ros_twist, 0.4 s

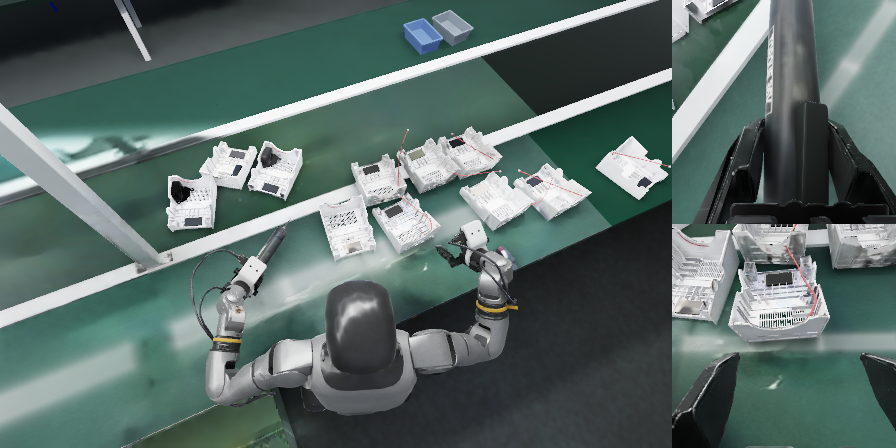R 298 -277 164, 72 31 -62, 36 -93 -5, 82. L 287 266 74, 76 -20 -61, -49 -80 -35, 38. Camera -120 49 1053, 48 -2 -87, -5 -100 -1

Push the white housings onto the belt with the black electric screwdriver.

right_twist: {linear: {x: 0.000, y: 0.000, z: 0.000}, angular: {x: 0.00, y: 0.00, z: 0.00}}
right_gripper: {position: 0.082}
left_twist: {linear: {x: -0.095, y: -0.011, z: -0.086}, angular: {x: -0.48, y: 0.37, z: 0.14}}
left_gripper: {position: 0.000}
